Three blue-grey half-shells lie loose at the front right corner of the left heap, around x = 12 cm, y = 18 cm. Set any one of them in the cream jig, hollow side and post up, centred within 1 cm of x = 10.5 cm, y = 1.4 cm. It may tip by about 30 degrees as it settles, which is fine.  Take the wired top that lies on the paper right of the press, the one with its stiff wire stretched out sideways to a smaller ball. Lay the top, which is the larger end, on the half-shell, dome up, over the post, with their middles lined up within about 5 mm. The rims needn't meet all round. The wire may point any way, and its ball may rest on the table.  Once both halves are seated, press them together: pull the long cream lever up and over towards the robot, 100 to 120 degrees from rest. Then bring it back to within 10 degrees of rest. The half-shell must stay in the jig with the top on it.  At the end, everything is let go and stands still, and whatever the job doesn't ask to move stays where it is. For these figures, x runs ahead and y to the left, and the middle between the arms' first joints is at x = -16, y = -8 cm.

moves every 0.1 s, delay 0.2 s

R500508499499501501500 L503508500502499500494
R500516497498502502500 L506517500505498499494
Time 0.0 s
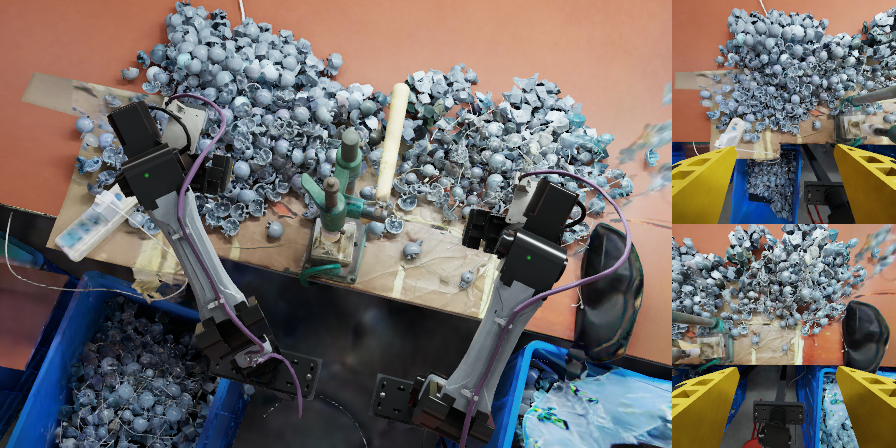C572 R569770337510588547598500479093 L441770364510587548597501478093

R499529495497504504486 L511528498509496499481
R499533493497505505485 L515527499514495499484
R498532494499506505492 L516523504518494500491
R499530495500507506488 L514522509521494500483
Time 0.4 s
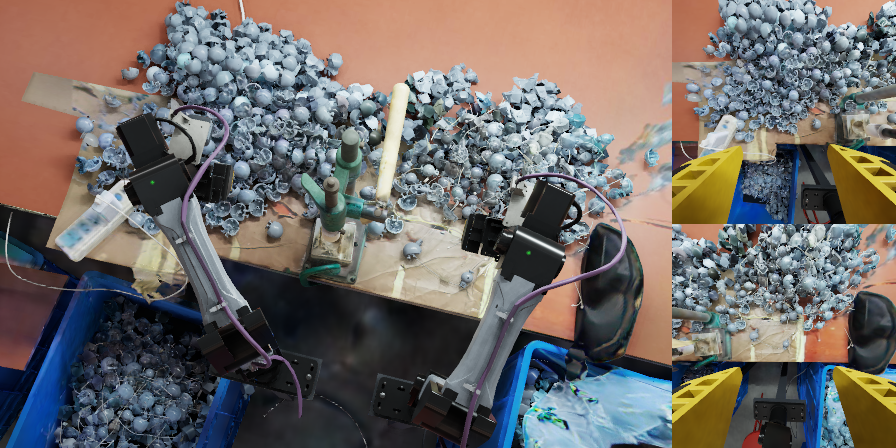C572 R569779335507591541598502478084 L443780362511588547598499480076

R500531495501508506488 L513523512521493499483
R500533496501509507493 L513525513522493499491
R500520498502507505500 L509510514518495499500
R499520499502507505489 L508509514519495499483
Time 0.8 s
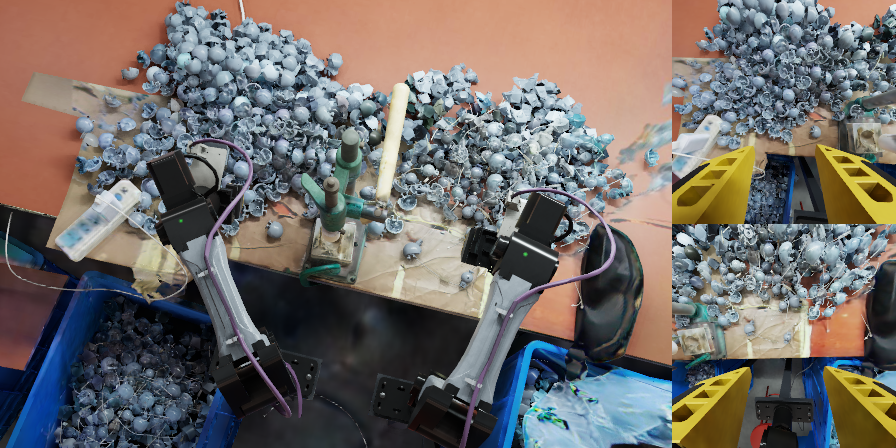C572 R568792332503594534596506473068 L448794360508582557599500485056

R499523499502507505489 L508511514520494500483
R498534495500508507494 L513524509520494499491
R499523497501507506500 L509512508516495499500
R500521499501507505488 L505508512518493500484
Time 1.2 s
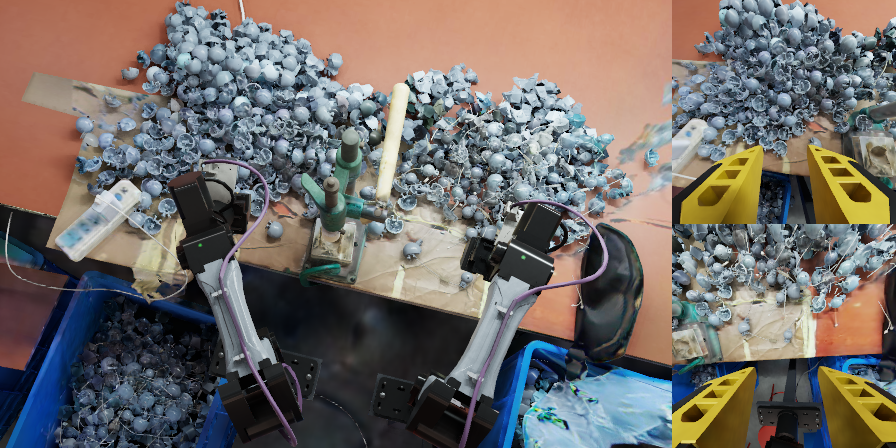C572 R568802331500595531594510468058 L453805361508574567599499489039

R500524500501507506488 L505509513520492501484
R498535496499508507493 L510522509520492500491
R498526497499507506500 L505511508516493500500
R498527501499506506494 L501507512517492500490
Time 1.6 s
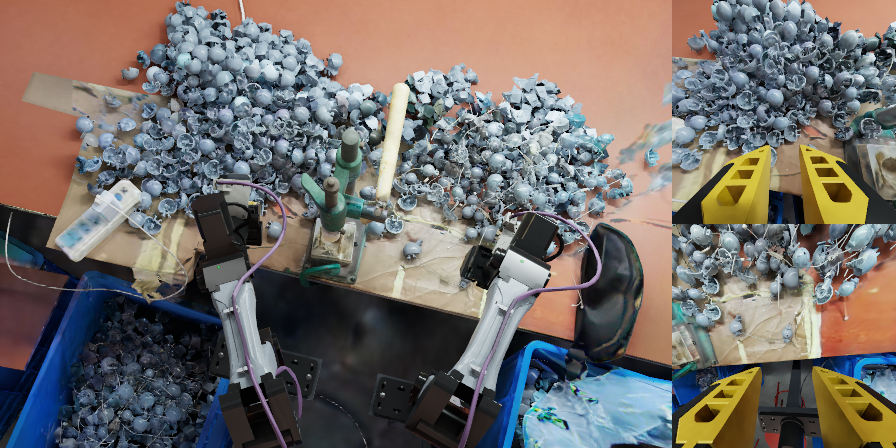C572 R568811329498596529592513463046 L457815361506567574600498493023

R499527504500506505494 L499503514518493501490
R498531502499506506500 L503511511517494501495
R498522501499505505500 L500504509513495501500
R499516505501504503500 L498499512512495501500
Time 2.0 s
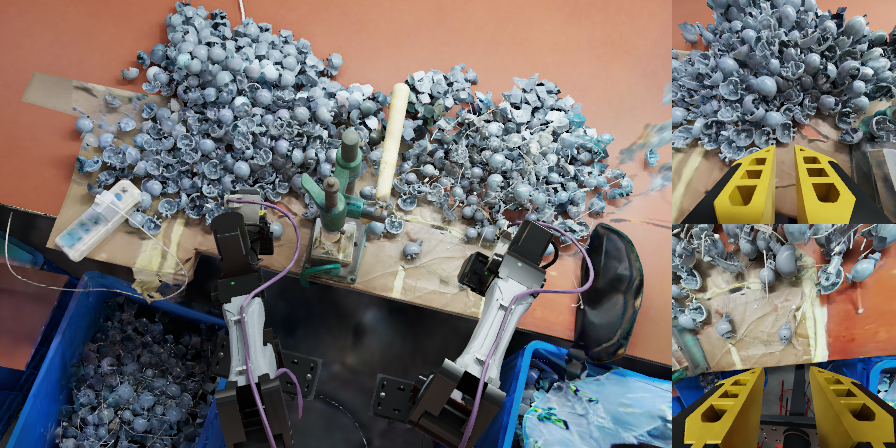C572 R567821328495596526590516459041 L461825360504561579600498497014

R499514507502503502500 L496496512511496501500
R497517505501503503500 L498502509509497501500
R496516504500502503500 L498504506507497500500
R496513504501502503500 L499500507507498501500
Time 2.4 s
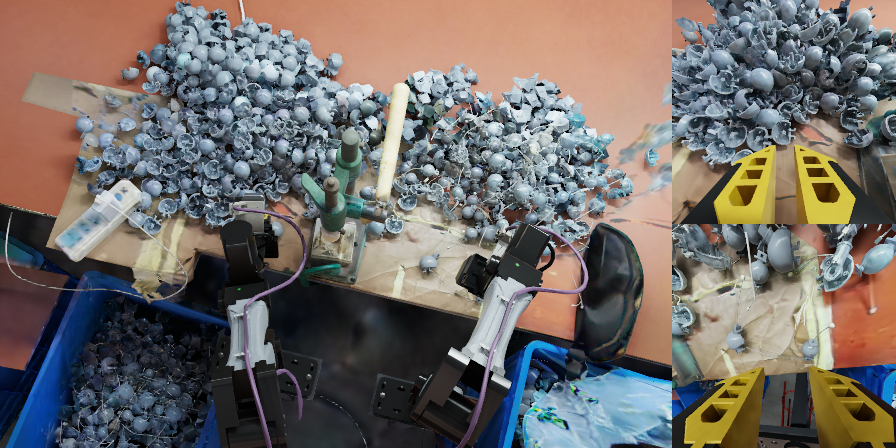C572 R568826329495596526589517457041 L461830361502557582600498499013

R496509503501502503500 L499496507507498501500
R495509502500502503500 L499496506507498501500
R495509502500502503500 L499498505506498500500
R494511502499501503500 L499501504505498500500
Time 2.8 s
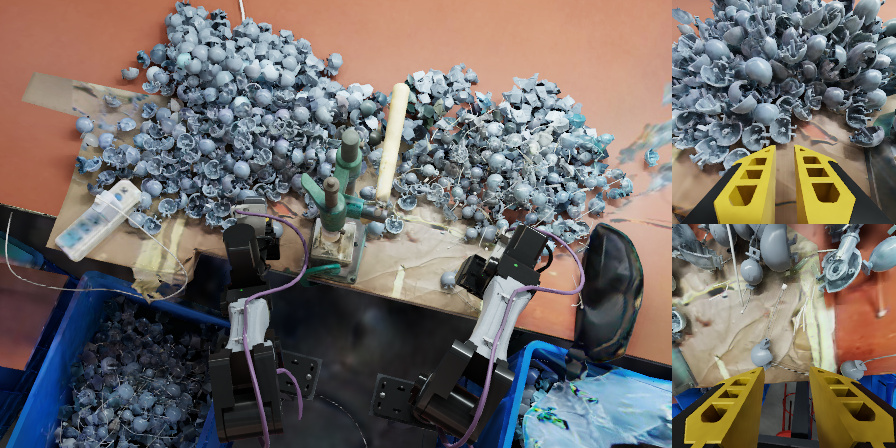C572 R568830330495596527588517456041 L462834362502556583600498499013

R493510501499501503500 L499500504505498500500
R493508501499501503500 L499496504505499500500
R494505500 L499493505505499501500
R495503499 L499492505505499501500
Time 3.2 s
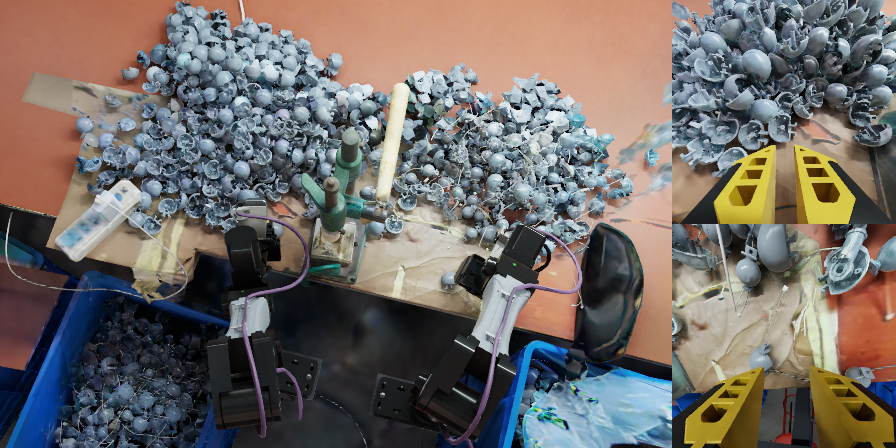C572 R568832331495596527588517456041 L462836362502555583600498500013

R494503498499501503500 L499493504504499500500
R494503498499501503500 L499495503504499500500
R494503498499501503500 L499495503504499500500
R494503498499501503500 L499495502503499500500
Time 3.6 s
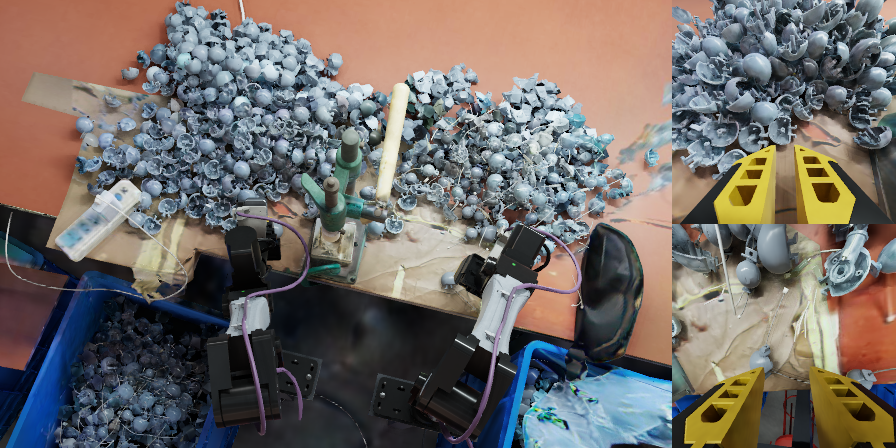C572 R568832331495596528588517456041 L462836362502554584600498500013

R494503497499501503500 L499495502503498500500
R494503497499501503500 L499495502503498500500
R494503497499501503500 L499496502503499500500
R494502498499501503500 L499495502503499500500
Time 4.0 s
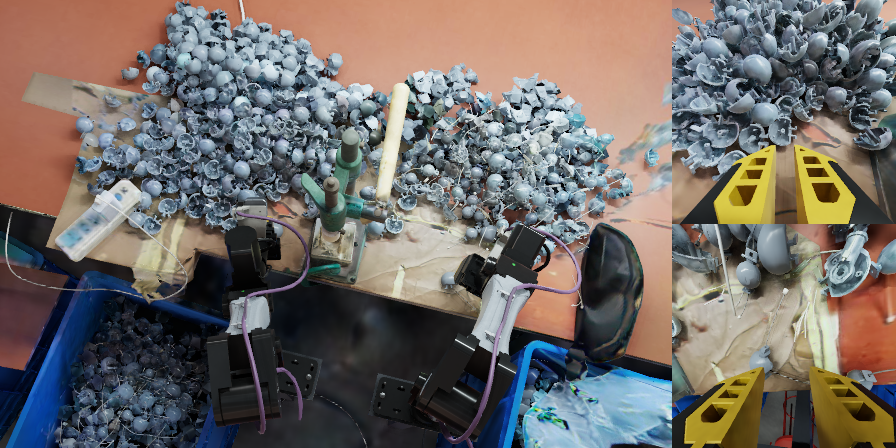C572 R568833331495596528588517456041 L462836363501554584600498500013

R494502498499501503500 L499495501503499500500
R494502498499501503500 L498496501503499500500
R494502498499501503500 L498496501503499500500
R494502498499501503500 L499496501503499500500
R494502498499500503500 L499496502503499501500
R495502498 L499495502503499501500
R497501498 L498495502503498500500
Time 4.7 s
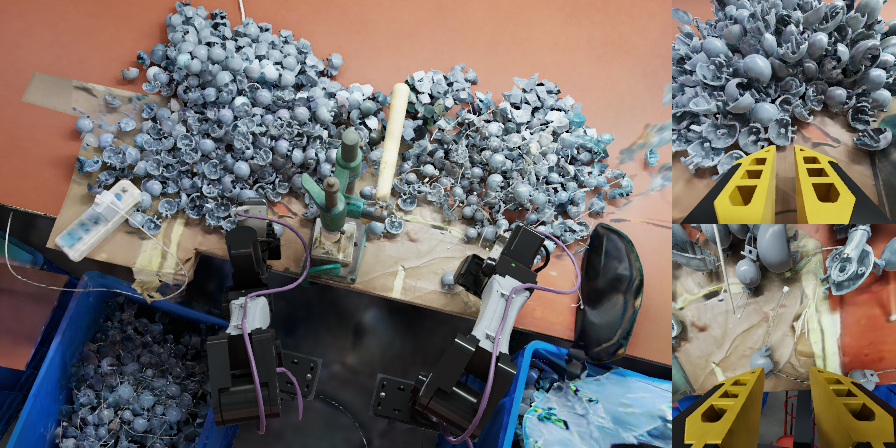C572 R568833331495596528588518455041 L462836362501554584600498500013

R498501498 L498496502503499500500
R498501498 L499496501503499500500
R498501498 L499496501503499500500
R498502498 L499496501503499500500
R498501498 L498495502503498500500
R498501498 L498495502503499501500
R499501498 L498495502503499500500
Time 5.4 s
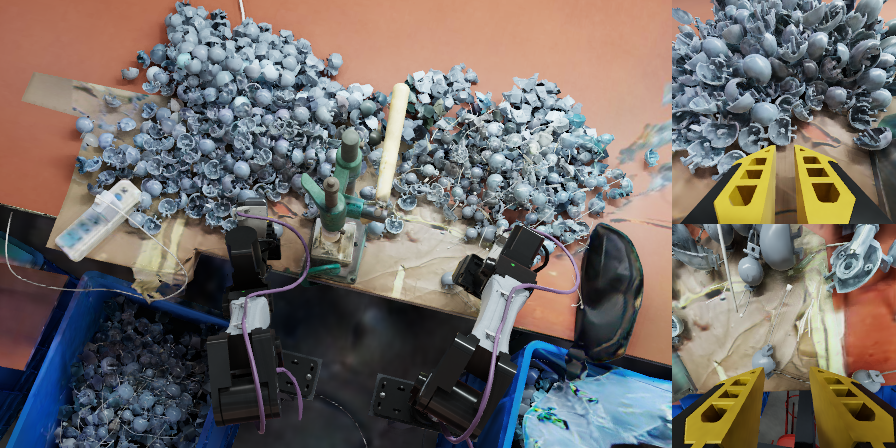C572 R567833331493596528588519456041 L462836362501554584600498500013

R499501498 L499495502503499500500
R503499493499501500500 L499497504503499500500
R508496488 L499498506503499501500
R517492478499502500500 L497501509503498501500
R525488469499503500500 L498501513504499501500
R521487472 L498497513505499501500
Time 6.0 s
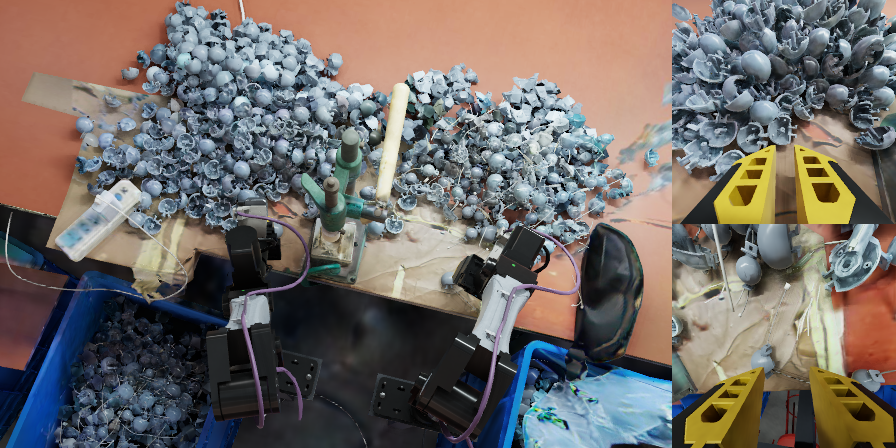C572 R568833330493596528587519454041 L462837363502555584600498500013

R521488473500499499500 L498493516507499501500
R523490474500498500500 L498496514505499501500
R522491477 L498496513504499501500
R520497483501497499500 L498498512503499501500
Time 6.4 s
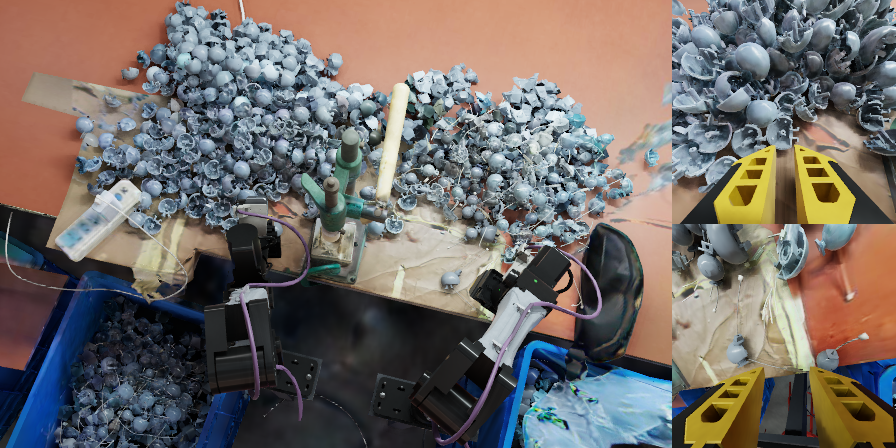C572 R576832322494596526583519448041 L462839365501554584600498500013

R516502491501496498500 L498499511
R513503495501496499500 L499499510
R510507499501497498500 L499500507
R507509503502497498500 L499500505
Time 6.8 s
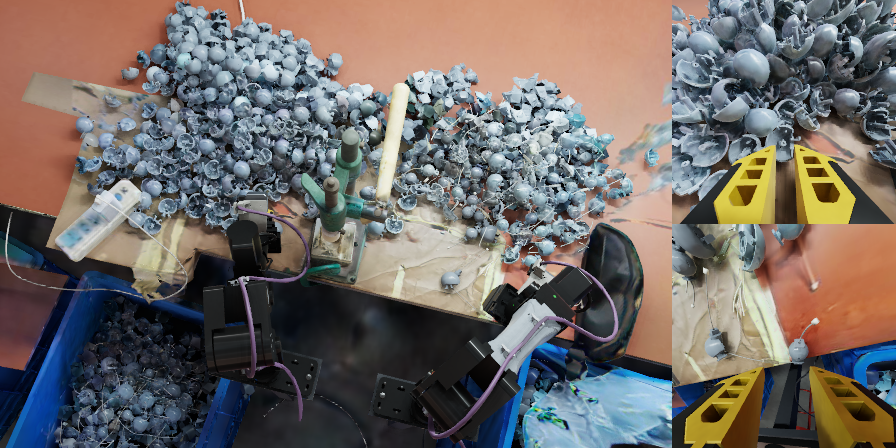C572 R581833316494596526582520446041 L461840368502552585600498499013

R506510504502497498500 L498500505
R504510503502497499500 L498500504
R503509503502497498500 L498500503
R503508503502497498500 L498500503
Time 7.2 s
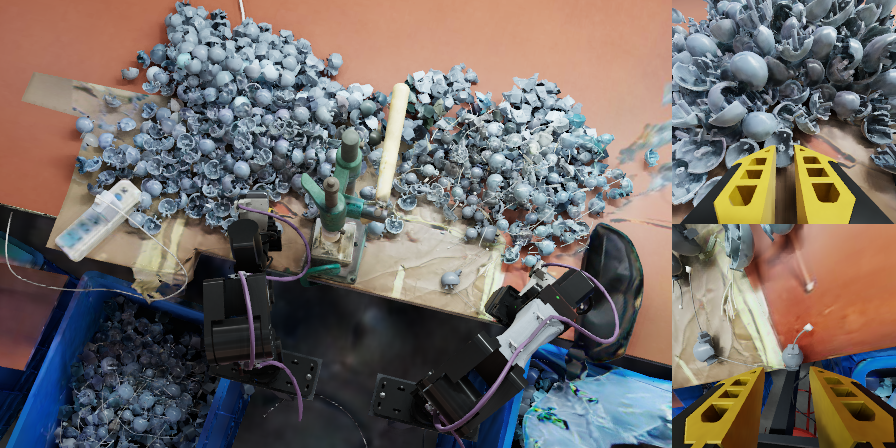C572 R582836316493596526582520447041 L462840369502551586600498499013

R502508503501498498500 L498500503
R503507503 L498500503
R502506503 L498500503
R502506503 L498500503
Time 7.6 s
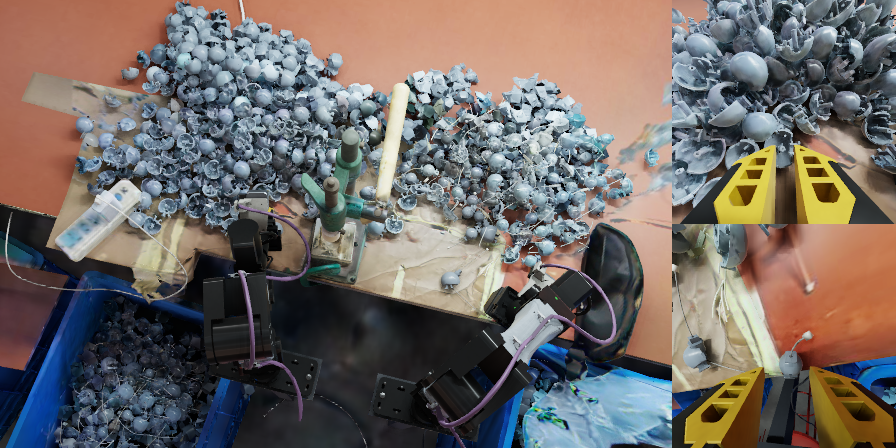C572 R582839317494596526582520447041 L462840369502551586600498499013

R501504502 L498500503
R501503501 L498500503
L498500502
L498500501
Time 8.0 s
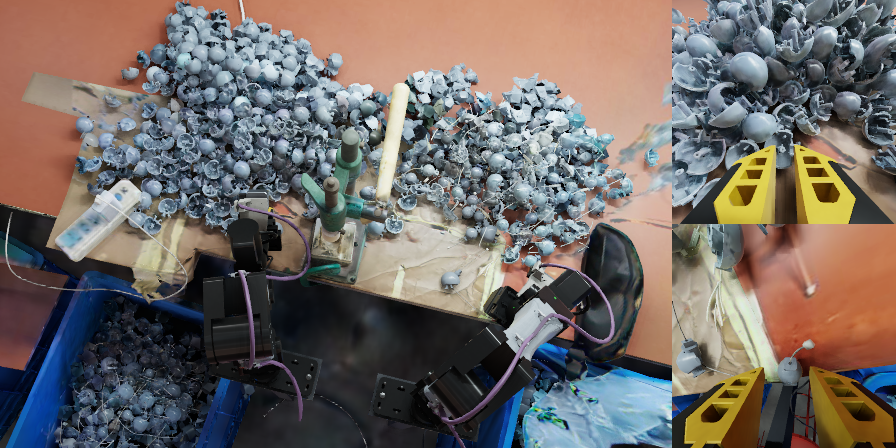C572 R583840317494596527583520448041 L462840369501551586600498499013

hold
hold
R499503499
R499504499
R499503499500499500495 L499500501500499500495
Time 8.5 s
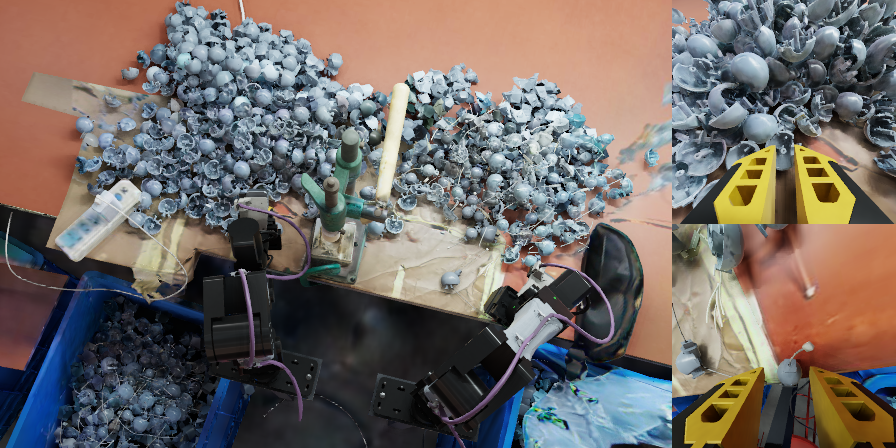C572 R583840317495596527583519448041 L461840369501551586600499500013

R500501499500499500495 L499500501500499500495
R501500500501499500491 L500500500500500500495
R501500500501499500491 L500500500500500500495
R501500500501499500491 L500500500500500500495
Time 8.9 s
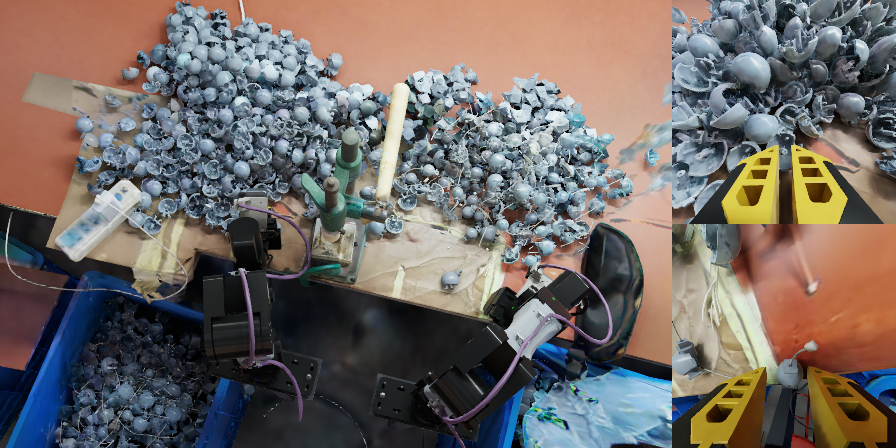C572 R582841317494596527583520448035 L461840369500552586600499501006

R501500500500499500491
R501500500500499500491
R500499500500499500491
R501499500500499500491 L501500500500500500506
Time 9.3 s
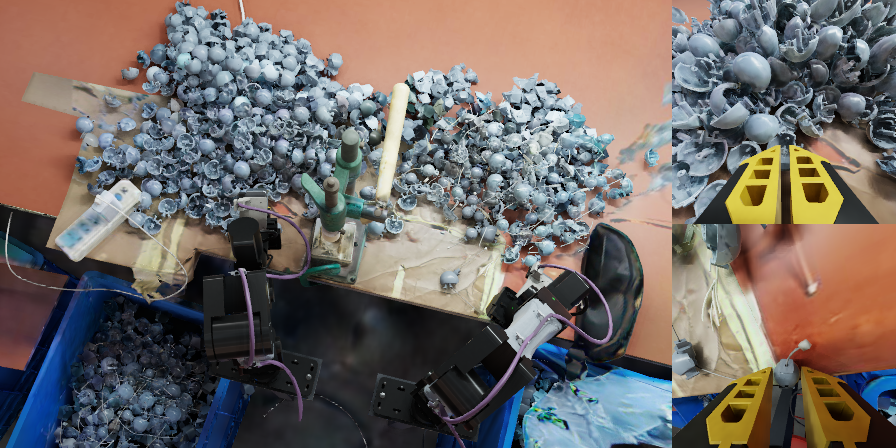C572 R582841317494596527583519448023 L461840369500552586600499501004

R501500500500499500495
R501500500500499500495
R501496500500499500495 L501496499
R501493500500499500506 L501493498
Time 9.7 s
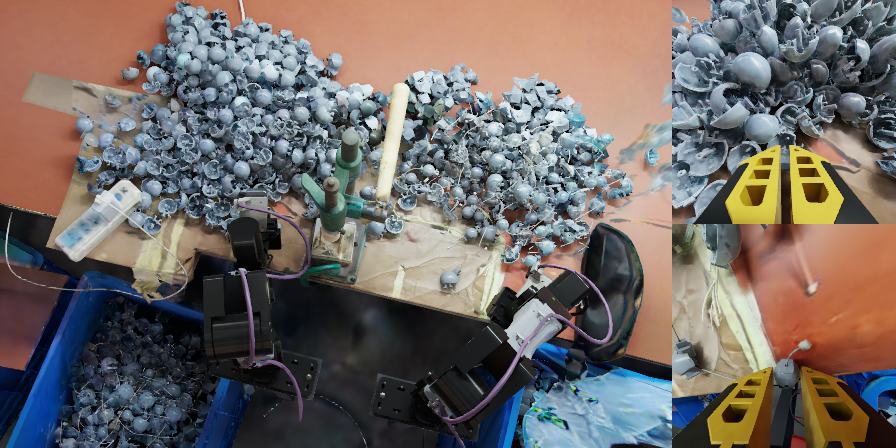C572 R582841317494596527583519448023 L461840369500552586600499501004

R501485500 L503486495500502499500
R501478500 L505478493501504499500
R494475505501498501500 L512470490503510498500
R489473511503497503500 L518468486503517498500
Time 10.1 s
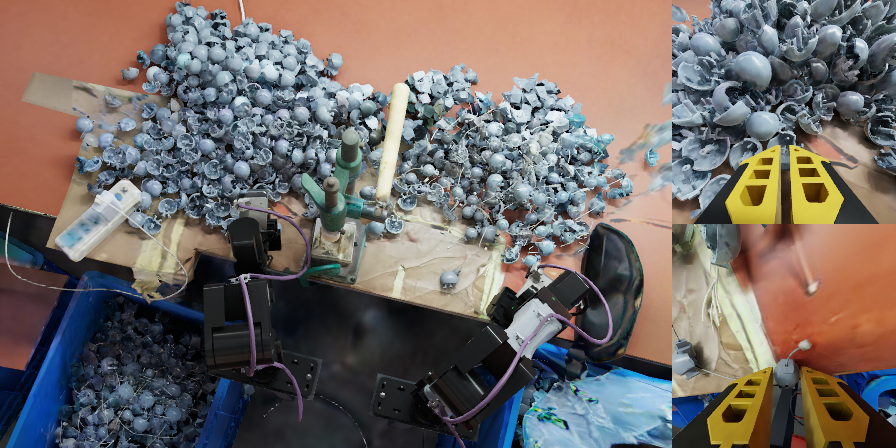C572 R582841317494596526583520448023 L461838368500552585600499501004

R476478518504495506500 L524470483503523497500
R466484522505495510500 L527473481502527498500
R471487518504497509500 L525483484500524498500
R470489519504499511500 L528488483500525498500
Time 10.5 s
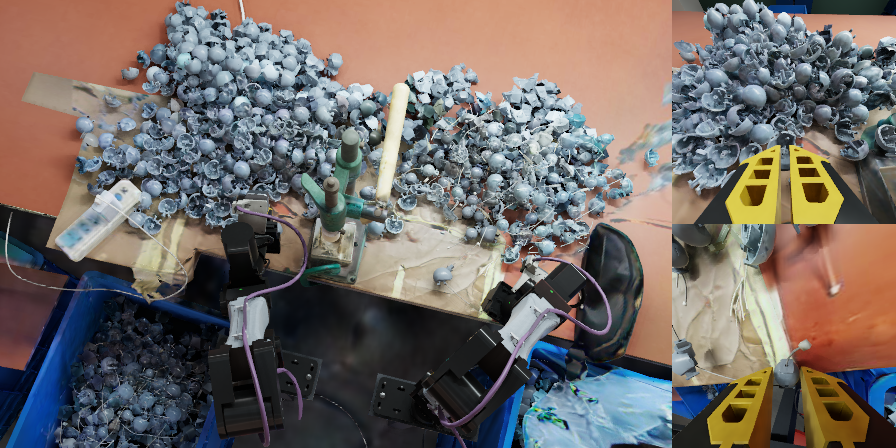C572 R578838320489596526585523453023 L464827365509547588600498491004

R467491520504499512500 L529491482502527497500
R470492518503499511500 L525490484503523498500
R468494520503499512500 L526489485506525498500
R466496521503499513500 L528489484508527498500
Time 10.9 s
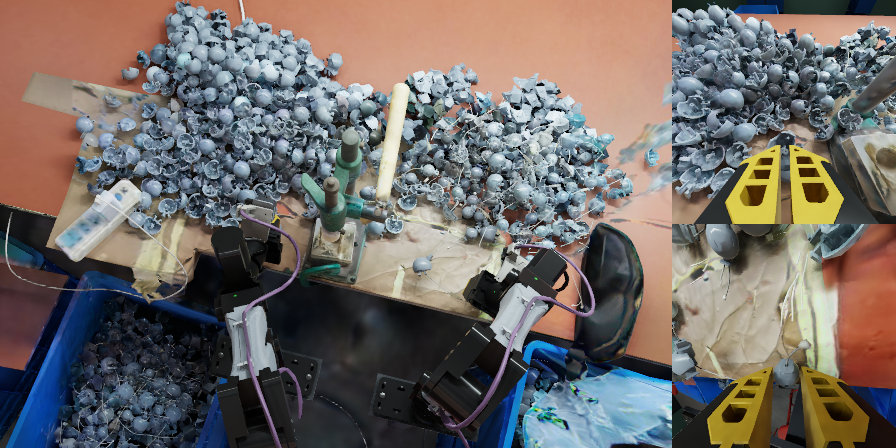C572 R568836326478593529585532459023 L469825360527548584596495472004

R471496520503499511500 L524489486508524498500
R469496522504499512500 L525489484508525498500
R468497524505499513500 L528490482508527497500
R472497522504499511500 L524491484507523497500
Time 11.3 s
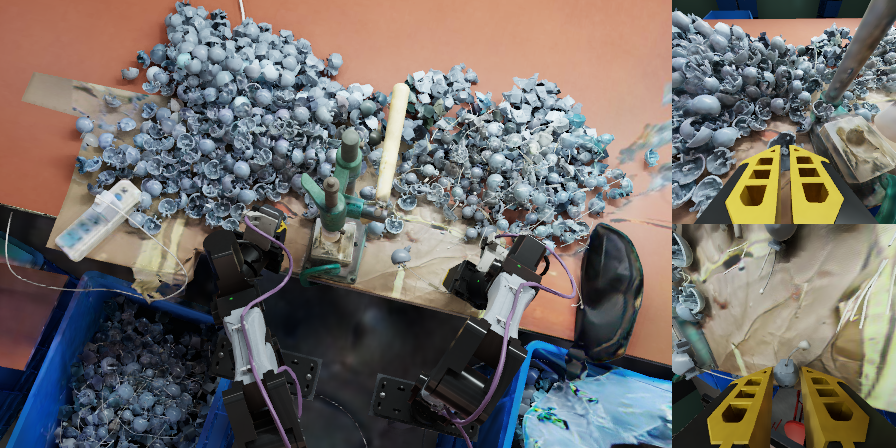C572 R558836330467590529583542464023 L474825356542545579589494455004

R472496521504499511500 L524490484508523497500
R475496520504499511500 L522489485508522497500
R475496520504499510500 L521489485508521497500
R480495518503500509500 L518489487507518497500
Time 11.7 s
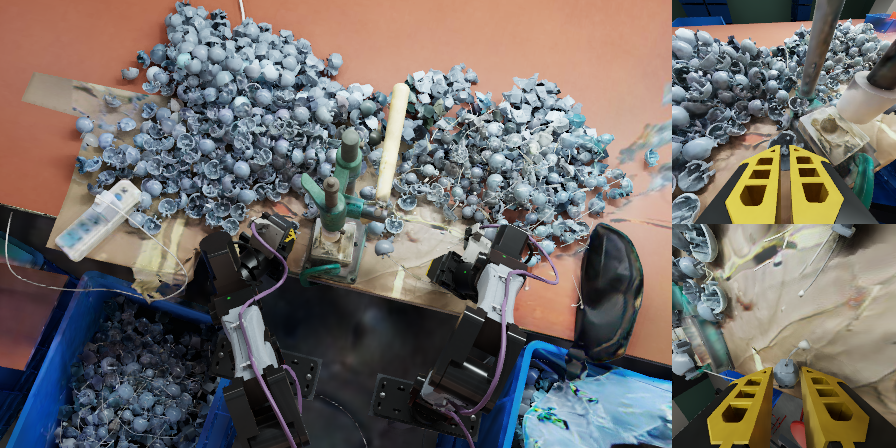C572 R549837335458586530580551468023 L479825352557542571579494440004

R485494516503500507500 L518489486508518496500
R489494514503501506500 L517489486507518496500
R491494513503501505500 L516490487507517496500
R492493513503501505500 L515489487507515496500
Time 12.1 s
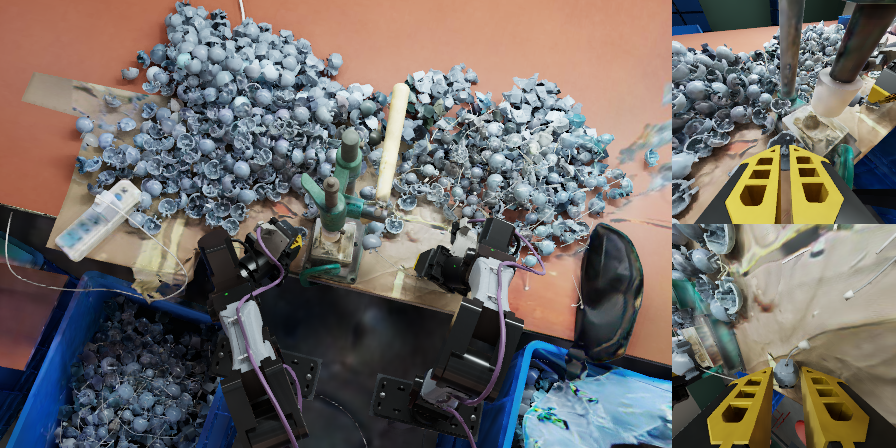C572 R543838338451582529577557471023 L483825349567540563570496429004

R492493512503500504500 L513489488506514495500
R495494510502500504500 L513489488506513495500
R497493509502501503500 L513489488505513494500
R499493508502501502500 L512489488505512494500
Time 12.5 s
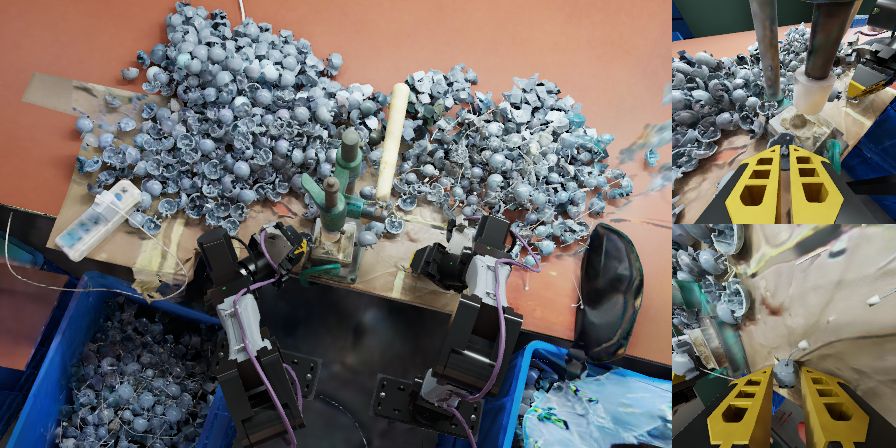C572 R541838340448580530575559472023 L486825347573538556561497421004

R499492509502501502500 L511489490504509494500
R499492508502501502500 L509489492504507494500
R499493508502501502500 L507489493504505494500
R499493508 L507489494504505494500
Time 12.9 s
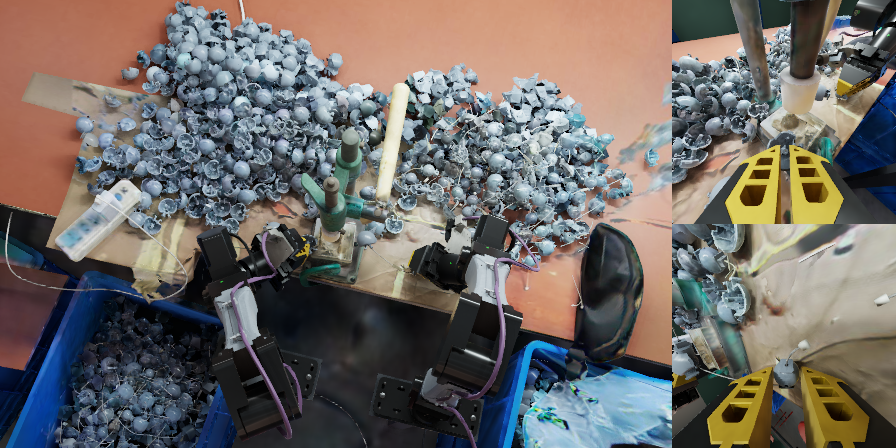C572 R540838340448580530575560471023 L487825346577538551556498417004

R499493508 L507489494503505494500
R500493508 L506489494503504494500
R499493508 L506489494503504494500
R500493508 L506489495503504494500
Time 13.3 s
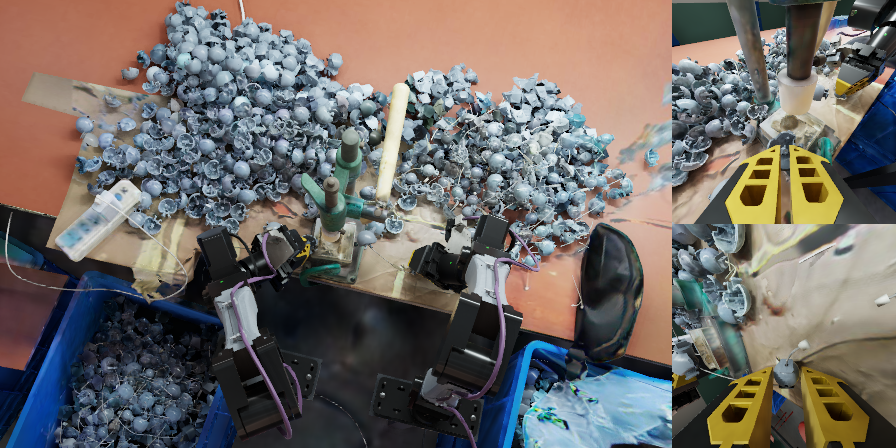C572 R540838340447580530575560471023 L487825346578537551555500416004

R500493508 L506489495503504494500
R500494508 L506489495503504494500
R500494508 L506489495503504494500
R501494507 L506489495503504494500
R501494507 L505490496502503495500
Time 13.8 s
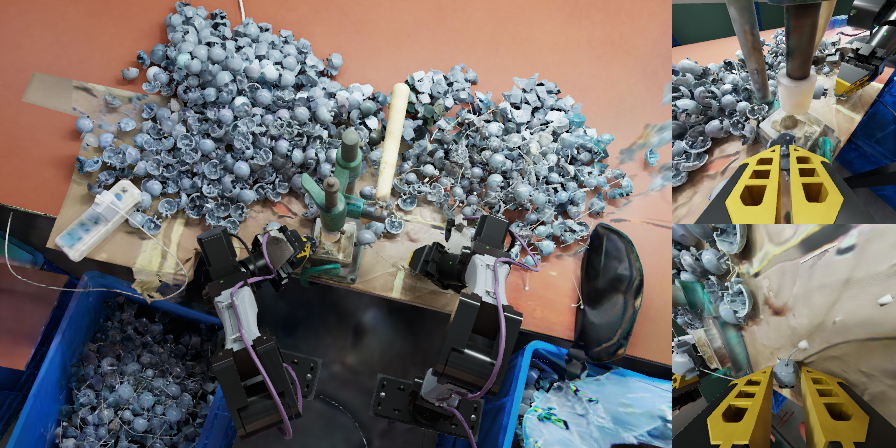C572 R540838340447579530574560471023 L487825346578537551554500416004

R501494507 L504491496502503495500
R501494507 L504491497502502495500
R501494508 L504490497502502495500
R501495506 L504491497502502496500
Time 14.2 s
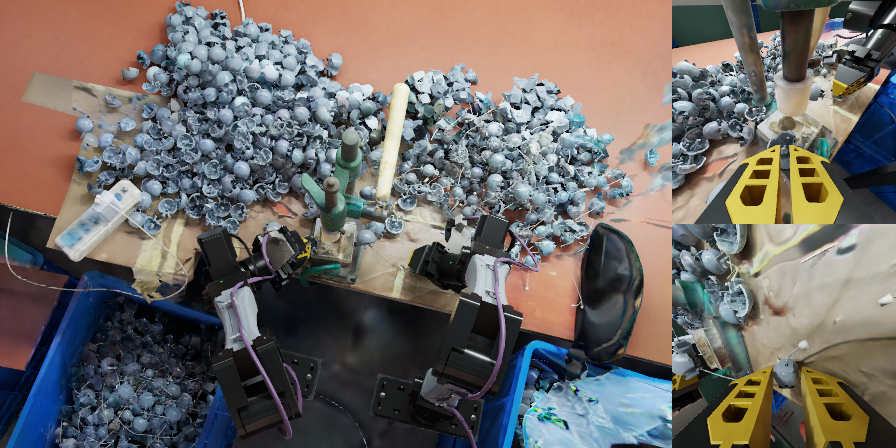C572 R540837340447579530574561471023 L488825345579536550554499416004

R500497504 L504491497502502495500
R499498502 L504491497502502495500
R500498501 L504491497502502495500
R500498501 L504491497502502495500
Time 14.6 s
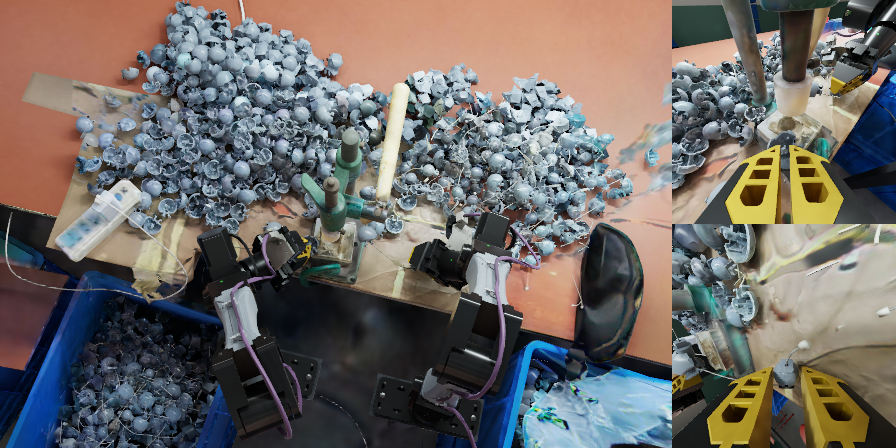C572 R540836342447579531574561472023 L488825345579536550554499416004

R500498501 L504491497502502495500
R500498502 L504491497502502495500
R500498502 L504491497502502495500
R500498502 L503492497501502496500
R500499502 L502495497501501497500
R500499502 L500497499
L500498499
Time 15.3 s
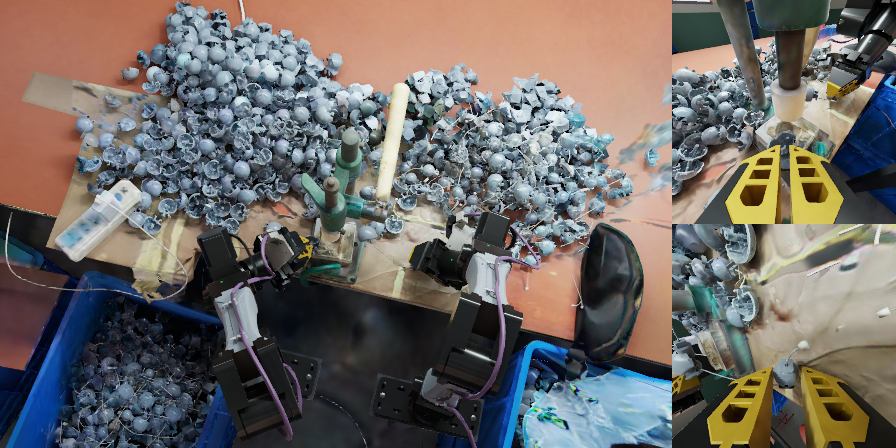C572 R540836342447579531574561472023 L489823345581533549552499415004

hold
hold
hold
hold
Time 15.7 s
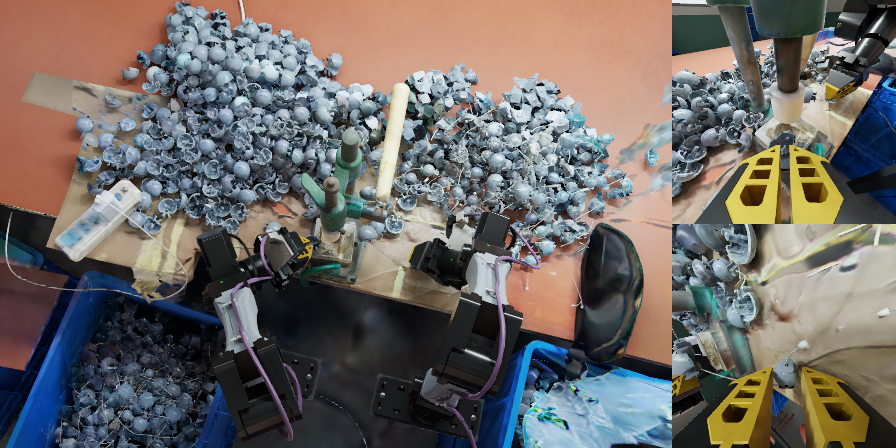C572 R540836342447579532574561472023 L489822345581532549552499414004

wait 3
L502501501499501500500
L504502502498501499500
L508504505496503498500
L512506507493504497500
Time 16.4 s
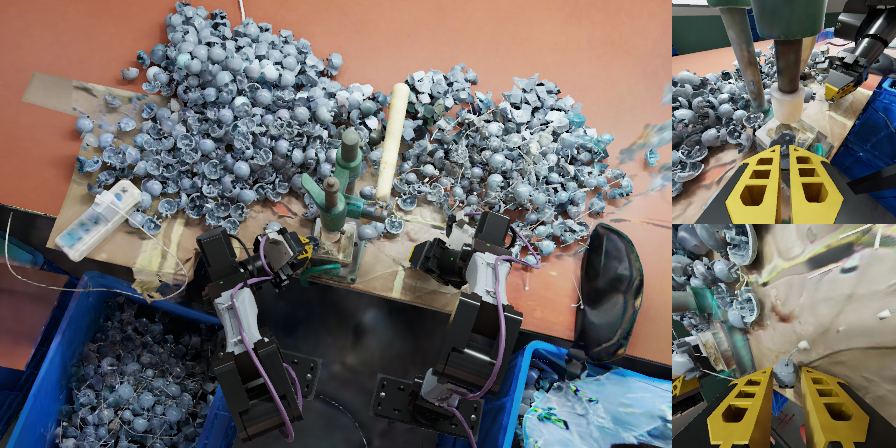C572 R540836342447578532574561472023 L489822344581531549552499415004

L515507509493504497500
L514505512494503498500
L511505514496502499500
L509508514495501499500
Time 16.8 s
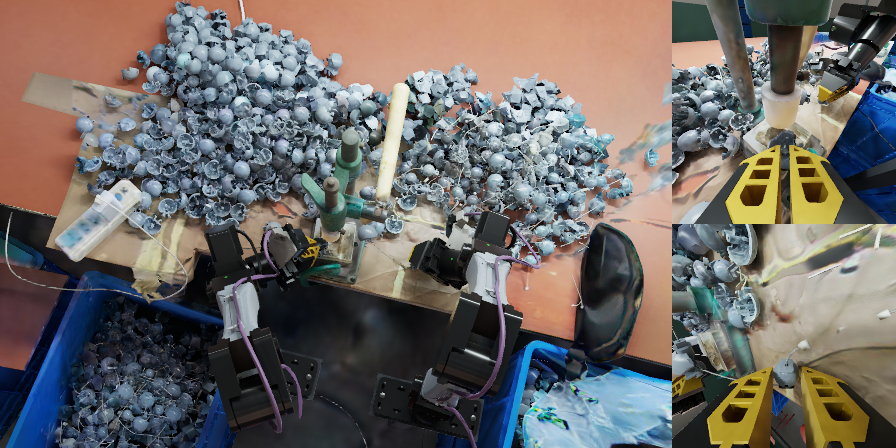C572 R540836342447578532574561472023 L493824344585531542547490413004

L507508513497501500500
L506508513
L504507512501501503500
L503508511502500503500
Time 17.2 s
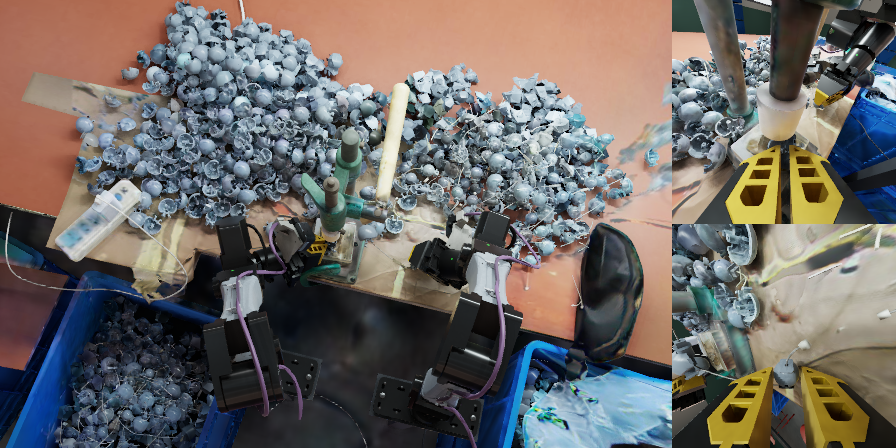C572 R540836342447578532574561472023 L497826346588530537543482412004

L501508509502500504500
L501508508501499504500
L500507507501499504500
L500506506501499504500
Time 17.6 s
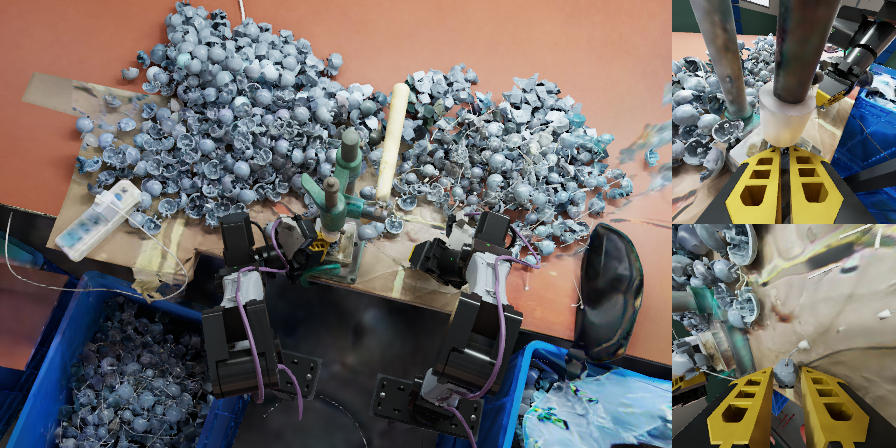C572 R540836342447578532574561472023 L498826347589529536542482411004

L500506505501499504514
L500506505500499504511
L500506505500499504506
L500506505500499503500
